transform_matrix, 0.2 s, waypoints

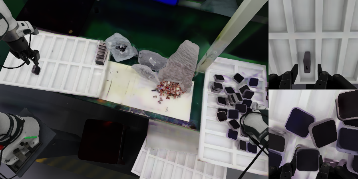R 631 -489 36, 4 -1 -100, 75 66 2, 48. L 279 583 84, -20 -11 -97, 44 -90 1, 45. Camera 245 -95 853, 27 20 -94, 58 -81 0
right matrix: -0.658 0.752 0.037 0.631 0.753 0.659 -0.008 -0.489 -0.031 0.023 -0.999 0.036; gripper: 0.048
left matrix: 0.877 0.436 -0.202 0.279 0.421 -0.900 -0.113 0.583 -0.231 0.014 -0.973 0.084; gripper: 0.045

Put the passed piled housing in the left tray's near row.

right matrix: -0.659 0.752 0.037 0.629 0.752 0.659 -0.008 -0.488 -0.030 0.022 -0.999 0.048; gripper: 0.008
left matrix: 0.882 0.427 -0.199 0.297 0.398 -0.902 -0.169 0.550 -0.251 0.070 -0.965 0.132; gripper: 0.046
